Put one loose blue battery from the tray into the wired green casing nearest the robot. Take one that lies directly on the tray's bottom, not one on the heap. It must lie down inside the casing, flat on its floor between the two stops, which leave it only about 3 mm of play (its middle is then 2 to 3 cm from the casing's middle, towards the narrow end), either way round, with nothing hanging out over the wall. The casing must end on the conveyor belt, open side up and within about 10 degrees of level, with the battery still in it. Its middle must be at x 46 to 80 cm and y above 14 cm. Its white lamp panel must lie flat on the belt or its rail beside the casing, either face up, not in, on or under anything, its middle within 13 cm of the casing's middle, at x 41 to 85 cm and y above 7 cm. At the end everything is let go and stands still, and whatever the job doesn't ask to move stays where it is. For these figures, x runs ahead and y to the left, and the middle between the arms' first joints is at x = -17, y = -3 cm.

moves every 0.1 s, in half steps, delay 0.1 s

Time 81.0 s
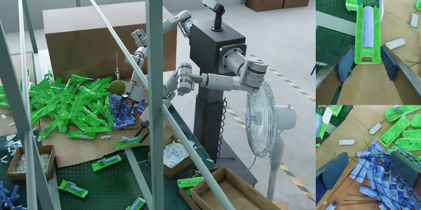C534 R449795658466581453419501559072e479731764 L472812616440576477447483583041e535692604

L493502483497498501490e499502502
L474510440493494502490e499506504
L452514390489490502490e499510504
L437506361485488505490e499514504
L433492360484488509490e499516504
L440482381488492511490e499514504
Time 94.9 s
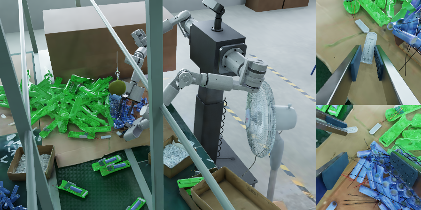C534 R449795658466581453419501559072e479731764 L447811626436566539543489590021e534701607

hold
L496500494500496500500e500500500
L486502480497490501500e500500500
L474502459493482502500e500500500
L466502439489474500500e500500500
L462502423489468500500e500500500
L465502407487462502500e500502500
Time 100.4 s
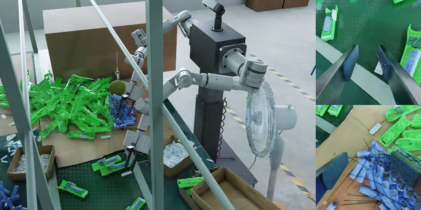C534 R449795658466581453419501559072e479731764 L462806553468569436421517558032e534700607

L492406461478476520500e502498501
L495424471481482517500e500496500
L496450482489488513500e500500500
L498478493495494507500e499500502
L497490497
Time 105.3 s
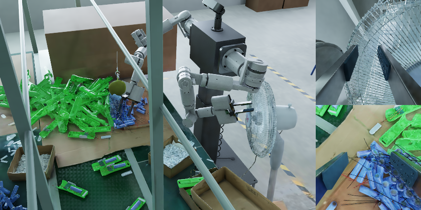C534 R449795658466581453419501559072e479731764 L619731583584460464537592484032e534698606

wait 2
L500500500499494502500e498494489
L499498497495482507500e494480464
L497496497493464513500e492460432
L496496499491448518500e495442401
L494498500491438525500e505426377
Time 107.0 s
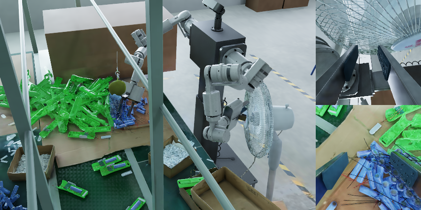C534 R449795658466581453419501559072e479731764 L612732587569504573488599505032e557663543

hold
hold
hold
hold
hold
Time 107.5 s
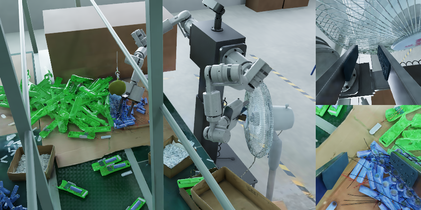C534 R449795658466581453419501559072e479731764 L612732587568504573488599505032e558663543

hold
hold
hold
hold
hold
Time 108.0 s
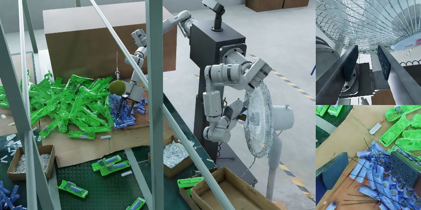C534 R449795658466581453419501559072e479731764 L612732587568504573488599505032e558663543

hold
hold
hold
hold
hold
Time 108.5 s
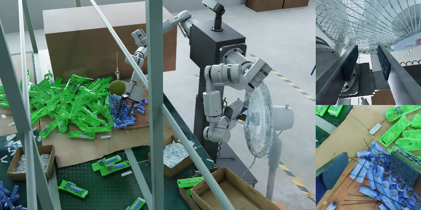C534 R449795658466581453419501559072e479731764 L612732587568504573488599506032e558663543

done
